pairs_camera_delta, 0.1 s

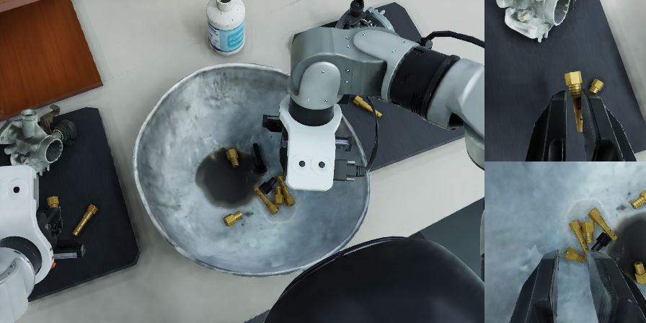R 72 12 657, -3 66 75, -100 -6 1, 21. L -228 60 630, -3 -32 95, 100 -5 1, 9. Camera 690, 0 -37 -93

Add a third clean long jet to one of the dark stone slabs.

R: position x=-2 y=+8 z=+4 rotation rx=-0.4 ry=-0.4 rz=-2.6 grip=+1 | L: position x=-9 y=+5 z=+3 rotation rx=-0.4 ry=-0.6 rz=-0.1 grip=-9
